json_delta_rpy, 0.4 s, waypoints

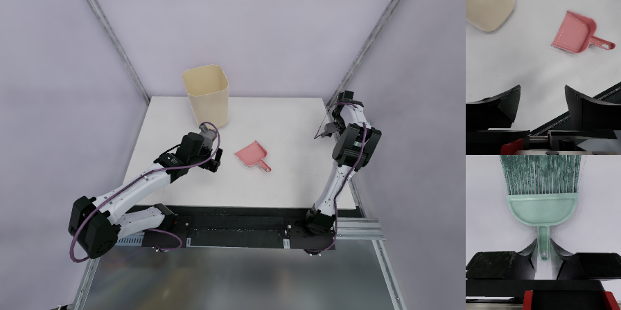R 448 -600 128, 0 -72 -69, 100 -1 1, 23. L 258 127 140, 64 -39 -66, -48 -88 5, 96. Camera -121 12 835, 50 2 -87, 2 -100 -1

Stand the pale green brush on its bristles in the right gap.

{"right": {"position": {"x": 2.2, "y": -3.9, "z": -22.3}, "rotation": {"roll": 3.5, "pitch": -1.4, "yaw": -0.1}, "grip": 0.00}}
